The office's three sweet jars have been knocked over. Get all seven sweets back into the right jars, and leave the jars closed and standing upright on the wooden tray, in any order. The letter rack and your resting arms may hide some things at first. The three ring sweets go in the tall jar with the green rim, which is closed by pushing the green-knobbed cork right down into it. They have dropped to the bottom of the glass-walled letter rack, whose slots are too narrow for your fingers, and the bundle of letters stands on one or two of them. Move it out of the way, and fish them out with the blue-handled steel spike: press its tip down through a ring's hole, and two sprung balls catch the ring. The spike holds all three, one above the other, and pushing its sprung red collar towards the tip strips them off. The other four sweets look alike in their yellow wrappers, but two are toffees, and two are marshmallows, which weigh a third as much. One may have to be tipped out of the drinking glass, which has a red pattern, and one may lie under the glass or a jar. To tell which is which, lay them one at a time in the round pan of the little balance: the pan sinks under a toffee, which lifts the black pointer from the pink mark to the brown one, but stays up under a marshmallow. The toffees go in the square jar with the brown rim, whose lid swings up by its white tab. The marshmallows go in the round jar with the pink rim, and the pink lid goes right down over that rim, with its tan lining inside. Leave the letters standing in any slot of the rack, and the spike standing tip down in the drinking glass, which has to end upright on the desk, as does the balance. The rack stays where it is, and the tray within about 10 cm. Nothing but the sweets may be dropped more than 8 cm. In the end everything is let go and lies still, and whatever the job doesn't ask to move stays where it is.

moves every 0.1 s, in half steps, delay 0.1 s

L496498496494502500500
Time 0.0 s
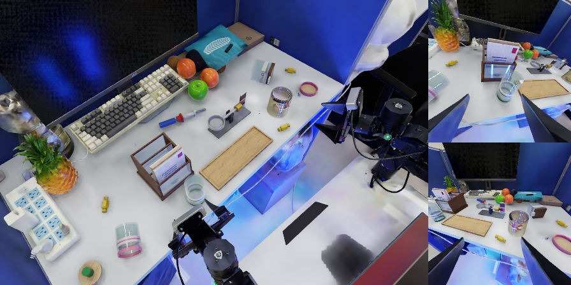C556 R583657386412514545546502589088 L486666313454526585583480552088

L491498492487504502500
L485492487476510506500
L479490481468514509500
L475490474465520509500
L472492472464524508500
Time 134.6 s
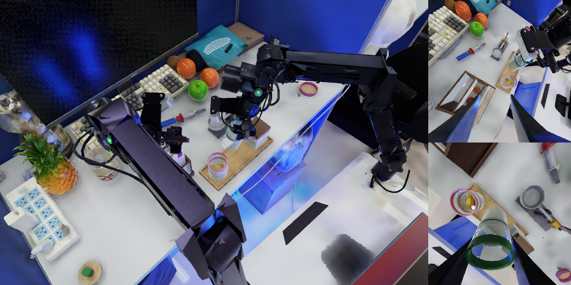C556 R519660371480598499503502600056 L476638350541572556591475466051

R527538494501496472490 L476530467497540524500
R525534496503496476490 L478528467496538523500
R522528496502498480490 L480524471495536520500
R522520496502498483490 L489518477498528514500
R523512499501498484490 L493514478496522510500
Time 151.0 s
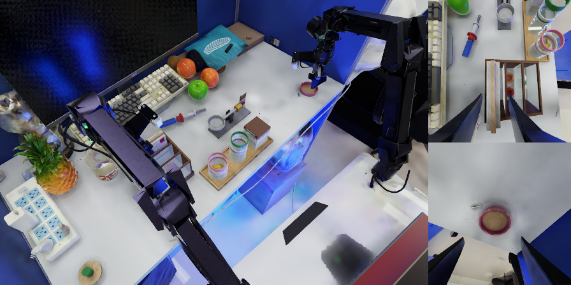C556 R599680447500600499526501597087 L455661358537586535568500427043

R497534503
R497528503
R497524503
R499520501
R497512500
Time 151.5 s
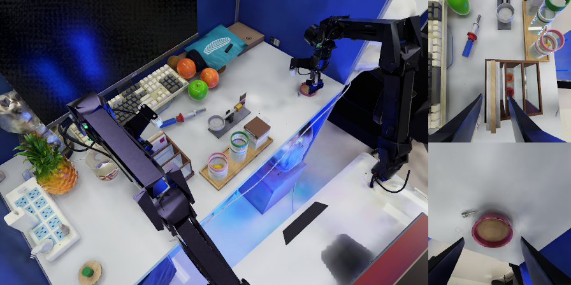C556 R599687448500600499526501597087 L455661358537586535568500427043

R497512500
R499514499
R499518499
R499516499
R500510500
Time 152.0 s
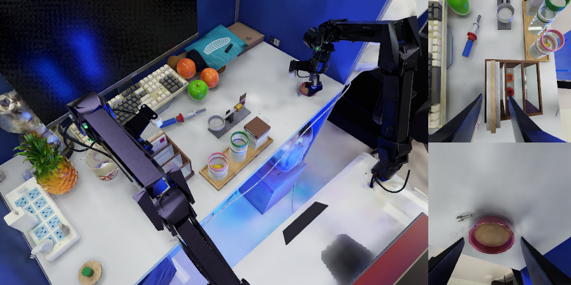C556 R599690448500600500526500597087 L455661358537586535568500427043

R500504500
R497502500500502500460
R499502499500502500460
R499502499500500500460
R499502499500500500460
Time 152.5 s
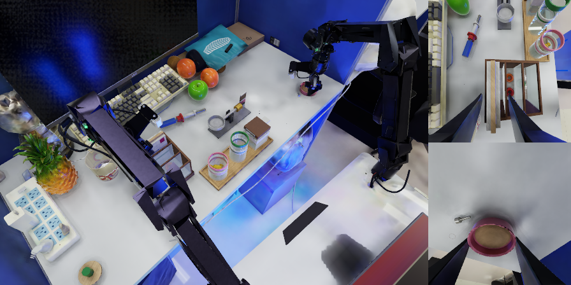C556 R599691448500600500526500597070 L455661358537586535568500427043

R499502499500500500460
R500502500500502500460
R500500500
hold
hold
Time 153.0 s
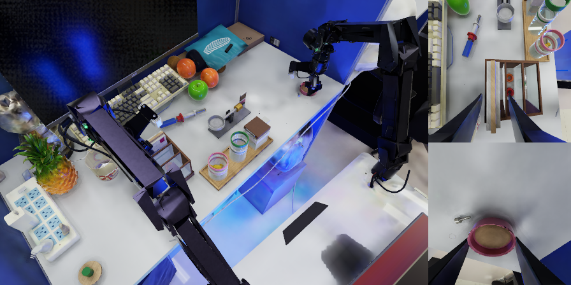C556 R599691448500600500526500596070 L455661358537586535568500427043

hold
R500490500 L496490496501500501500
R500480500 L491480492503498503500
R493460493499498504490 L485464487506492503500
R485444487499498510490 L485448484507488501500
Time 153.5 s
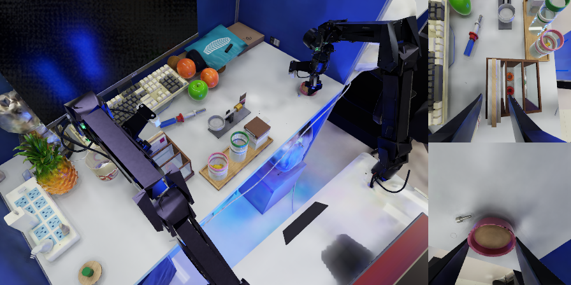C556 R599690448500600499527501596070 L453659357536586536570501428043

R467438473500498521490 L491442492510478495500
R453442463497496530490 L501448499511472488500
R464462471497496521490 L503470503507480490500
R464468468497498524490 L507478517508478488540
R457464461495498530490 L513480528508474485540
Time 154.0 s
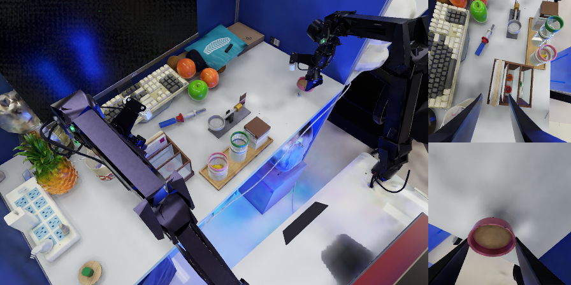C556 R591680442484599497525506597070 L452650355534583545580500441050

R462464471497498527490 L510478528508478488530
R456462471499498528490 L516478536509478487511
R451460462498498533490 L524482543509474481500
R459464471497498527490 L519482539508480485500
R456464471499496528490 L522478538509480484500
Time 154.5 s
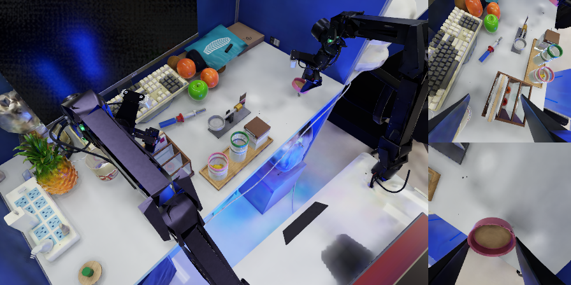C556 R582673434463593494521515597070 L455648362534577554590491457087

R450462463498496533490 L526478540509474478500
R459464471497498527490 L523480534509480484500
R456460471497498530490 L526476537509482481500
R451458464496498534490 L530476538509478475500
R459462471499498528490 L526478531509484481500
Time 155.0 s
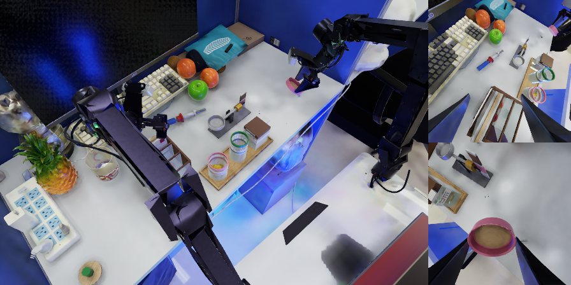C556 R574667426446583491517522596070 L461646370536570562593477472087

R456460471499496528490 L529474531510486480500
R450456466498498533490 L534474534509482475500
R459462474499498528490 L528476528507486480500
R456458471497496530490 L533474527507488477500
R453456466496498534490 L538472526507486471500
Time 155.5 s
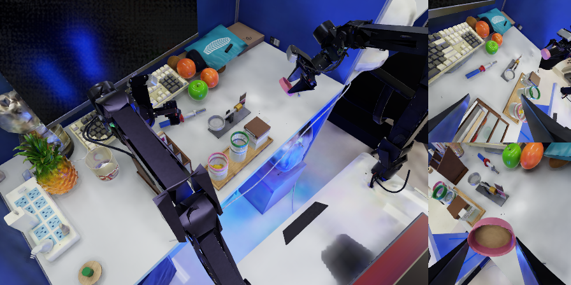C556 R564660418430570488510527596070 L468643376539561569590461483087

R460460472499496528490 L531476522507490480500
R459456474499496531490 L537472522507490477500
R453454466498498536490 L542470522505488470500
R460460472499498528490 L535474518506492478500
R458454475499496528490 L536472516506494476500
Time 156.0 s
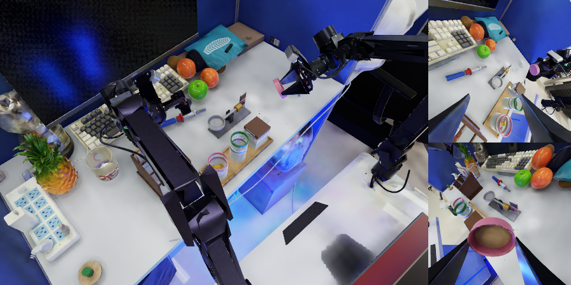C556 R555654410417553485503531595070 L477640380545551573581442491087

R453452469498498533490 L543470515504492469500
R465458474500496527490 L535474512504494477500
R463452475500496530490 L540470509504496477500
R456452468499498534490 L547470507501496469500
R447442458498496541490 L561468507499498462500
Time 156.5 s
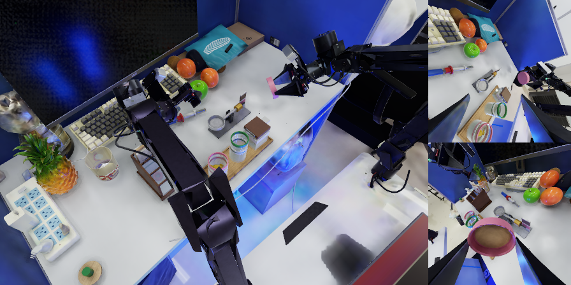C556 R547648404408536483496534594070 L486637382551542575567426496087

R447436460500496543490 L564466504501498460500
R448434465498498541490 L564466498498500460500
R450438466499500540490 L563464495496502462500
R454446470498502536490 L560468490494504462500
R462450477499502531490 L555472487495504466500
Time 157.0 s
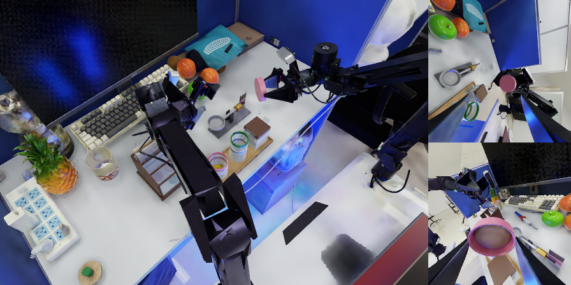C556 R535639393403508479483535592070 L501633381562528573539408502087

R472460486501502525490 L541476491497504476500
R481468491501502520490 L532476491499504483500
R486474495502502515490 L528480490499504486500
R487476496502502513490 L526482491499504486500
R490480499501504511490 L522484493501504490500
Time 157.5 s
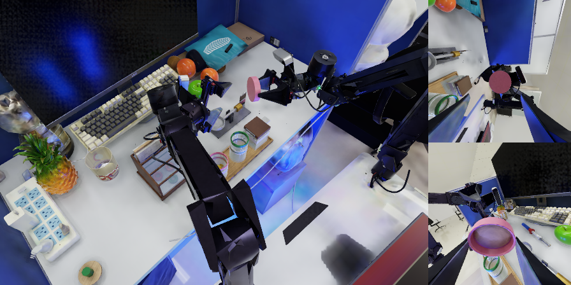C556 R529634388403495478477534591070 L509631378569520570521402508087

R492480500502504510490 L518484495502502491500
R493482502503504508490 L512486495504502496500
R493484499503502508490 L511486497504502496500
R492482500502502510490 L514488494503502494500
R490480499503502511490 L517486493503504494500
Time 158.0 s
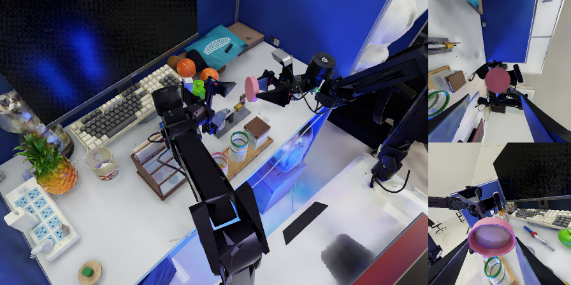C556 R528633387403491478476534591070 L513630377571517568513401511087

R493480502502504510490 L514486496
R496482504503504508490 L507488498
R497484506503504505490 L503490500
R497486506503504505490 L503490500
R497488506503504505490 L501490499
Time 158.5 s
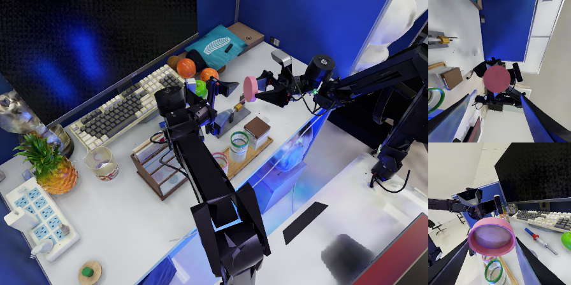C556 R527632386403488478475533591070 L515629377573515567510401512087

R497486506503502505490 L503490500
R499488504 L501494501
R500494503
hold
hold
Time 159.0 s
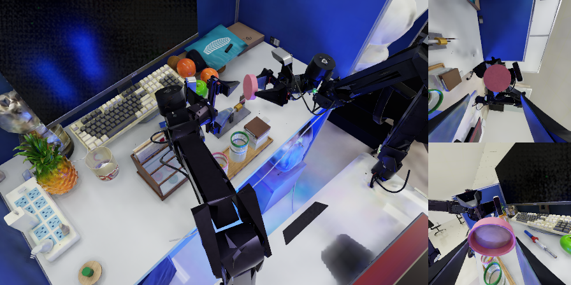C556 R527631387403486478475531592070 L515628377573514567511401509087

hold
hold
L510500509
L520502520
L529504531499498501500
L526508537
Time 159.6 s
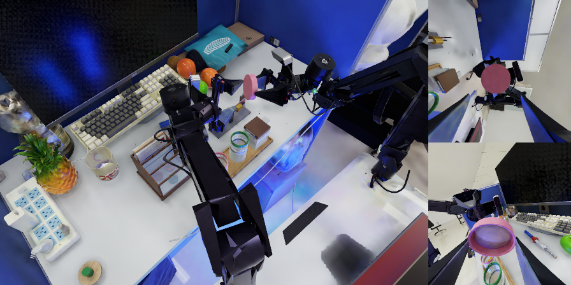C556 R527631387403486478475531592070 L518628378573514567512401508087

L520506531
L516506527
L513504522
L511504521
L508504518
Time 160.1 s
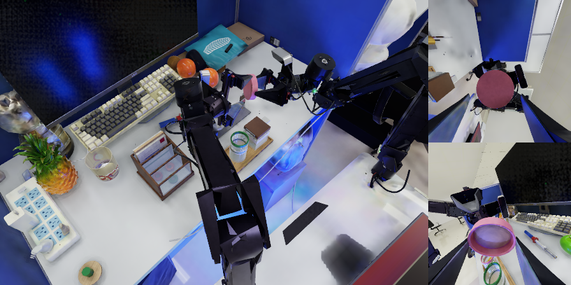C556 R527631387403486478475531592070 L524629384573515567512401509087

L504504514
L504504514
L505504515
L509504516
L506502514
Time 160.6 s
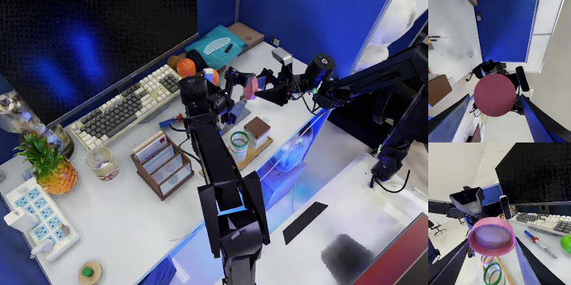C556 R527631387403486478475531592070 L526630386573515567512401509087

L499502510
L496502507
L496502507499498501460
L496502507499498501460
L496504504499498501460
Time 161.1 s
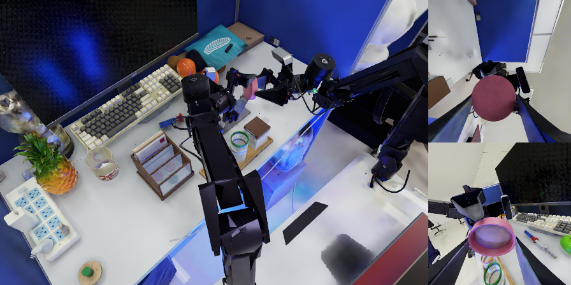C556 R527630387403486478475531592070 L527630387573515567513401509072

L496502504500498500460
L496502504500498500460
L497502503500498500460
L497502503
L497502503
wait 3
R500500497500500500519
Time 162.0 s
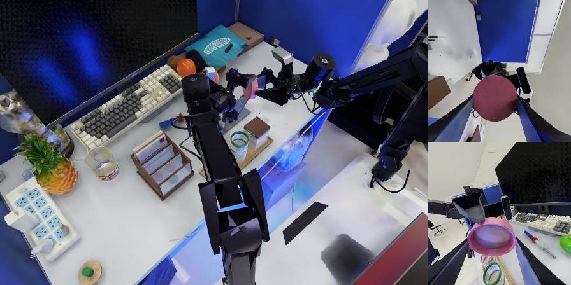C556 R527630387403486479475531592070 L527630387573515567512401509070

R500500497500500500519
R499500499500500500516
R500498500 L505498494
L507498493
L507500493
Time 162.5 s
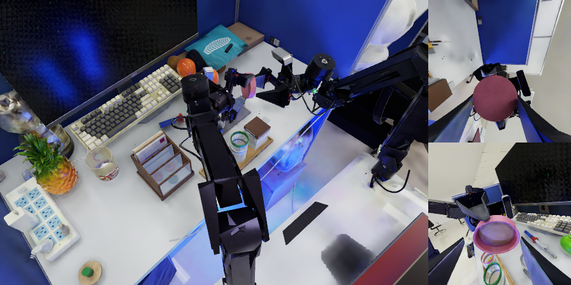C556 R527631387403486478475531592087 L526630388571516569513401509070

L504500496
L503500497
hold
hold
hold
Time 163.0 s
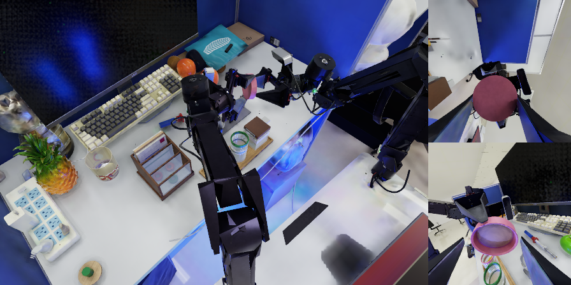C556 R527630387403486478475531592087 L526630387572515568512401509070

R512502505
R523504507
R543506506501502499500
R555506504
R552510493507504498500
R546516482512506495500 L499500499500500503490
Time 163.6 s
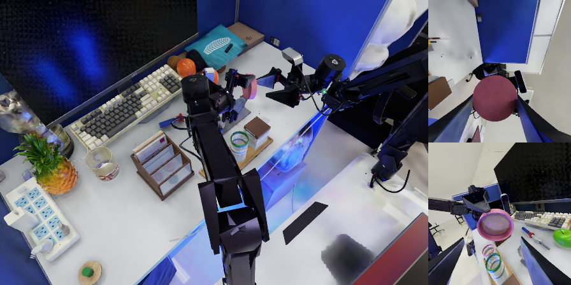C556 R535632388403488481478531592087 L526630387572516567512401509070

R535518473517510493500 L494508489499502513490
R528522472516516491500 L488516481500502521490
R521524468516518491500 L480524471500502533490
R517526469519518490500 L474532466501502541490
R515526471518516489500 L471538463498502547490
